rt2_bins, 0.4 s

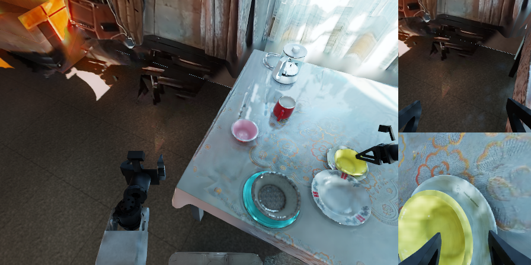R 503 -557 55, 27 55 -79, 35 -82 -45, 48. L 446 253 144, 93 1 -37, 1 -100 0, 89. Base. Head 0 57. Camera 154 58 763, 54 3 -84, 1 -100 -2

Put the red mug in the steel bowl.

0 158 137 166 106 118 146 113 128 128 128 128 128 128 1 128 128 128 128 128
